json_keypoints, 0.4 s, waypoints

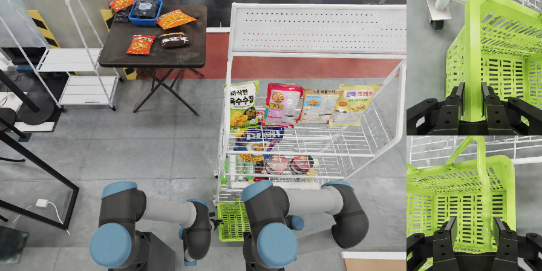R 254 -436 279, 30 36 -88, 2 -93 -37, 42. L 247 -132 178, 34 -46 -82, 2 -87 50, 17. Camera -81 -33 1853, 52 1 -85, 0 -100 -1
{"right": {"points": [217.1, -479.0, 385.2, 252.8, -407.4, 290.5, 254.2, -465.3, 267.7]}, "left": {"points": [205.5, -76.8, 276.0, 246.9, -148.1, 186.8, 246.2, -115.9, 168.4]}}

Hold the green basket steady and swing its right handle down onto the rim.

{"right": {"points": [217.0, -493.7, 362.2, 252.4, -421.9, 267.5, 253.8, -479.7, 244.6]}, "left": {"points": [205.5, -77.0, 276.1, 246.8, -140.9, 182.7, 246.4, -123.5, 172.8]}}
